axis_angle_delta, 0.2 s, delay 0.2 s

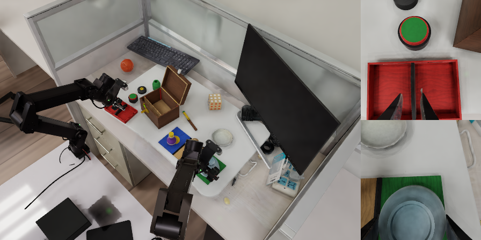R 320 -182 41, 65 -3 -76, -4 -100 0, 74. L 250 322 55, 50 6 -87, 14 -99 1, 23. Camera -150 -491 1063, 43 43 -79, 71 -70 0

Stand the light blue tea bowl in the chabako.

right position: -0.6 1.4 4.7; rotation: 0.94 -0.35 0.00 10.4; gripper: 6.3
left position: 0.2 -3.7 2.5; rotation: 0.09 -0.43 -0.90 18.2; gripper: 1.7
